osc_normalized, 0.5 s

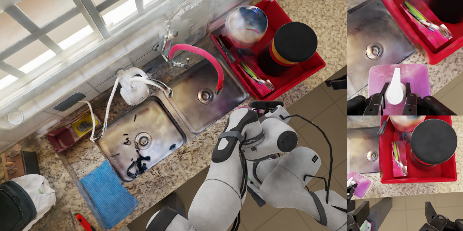R 201 -591 462, 26 -2 -97, -9 -100 0, 88. L 250 -364 199, 30 -24 -92, -59 -81 2, 29. Camera 318 16 1214, 13 -9 -99, -58 -82 0

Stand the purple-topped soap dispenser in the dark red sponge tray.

[0.000, 0.000, 0.000, 0.000, 0.000, 0.000, -1.00, 0.000, 0.004, -0.001, 0.000, 0.000, 0.000, 0.99]
